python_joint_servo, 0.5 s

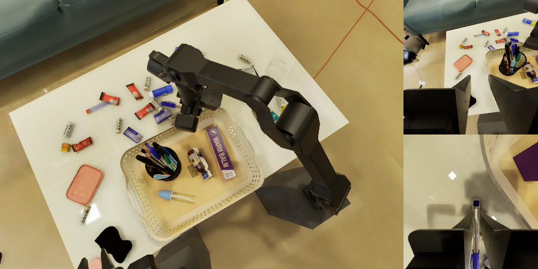R joints 25 137 116 -74 2 158, 406 -50 13, -6 -7 -100, -73 68 -1, 6. L joints 26 39 66 -74 16 28, 170 261 267, 71 5 -70, -8 -99 -14, 26. Camera 178 60 651, 22 -13 -97, -50 -86 0
right.servo_j([0.431, 2.396, 2.026, -1.286, 0.042, 2.750])
right.gripper.move(0.006)
left.servo_j([0.460, 0.686, 1.158, -1.287, 0.277, 0.482])
left.gripper.move(0.026)

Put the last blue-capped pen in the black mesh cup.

right.servo_j([0.456, 2.136, 1.965, -1.294, -0.004, 2.481])
right.gripper.move(0.000)
